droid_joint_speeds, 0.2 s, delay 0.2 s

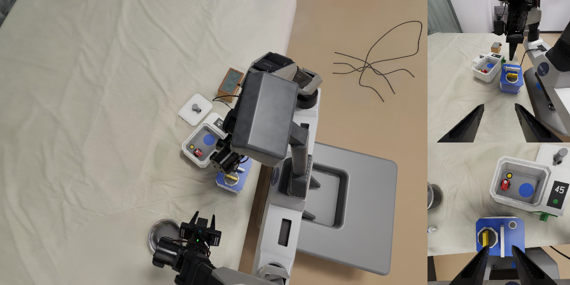R joints 65 118 -86 44 -16 71, 190 1 185, 1 10 -99, -15 -98 -10, 32. L joints -3 84 -48 32 -42 84, 235 208 234, 2 -69 -73, -100 -4 1, 46. Camera 207 206 1051, 7 -28 -96, -97 -26 0

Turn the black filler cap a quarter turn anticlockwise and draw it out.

[-0.03, 0.20, -0.08, -0.08, -0.03, -0.03, 0.66, 0.02, 0.01, -0.03, 0.03, 0.00, 0.03, 0.51]
